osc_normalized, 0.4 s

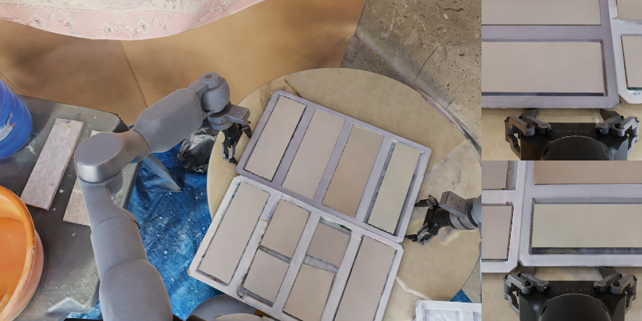R 540 -273 52, -1 35 -94, 100 0 -1, 102. L 540 270 50, -2 -35 -94, -100 0 1, 102. Camera 73 68 1261, 33 15 -93, 42 -91 0

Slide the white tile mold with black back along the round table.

[-0.063, -0.153, 0.140, -0.004, -0.013, -0.016, -1.00, -0.048, 0.204, 0.140, -0.004, -0.010, 0.070, -1.00]
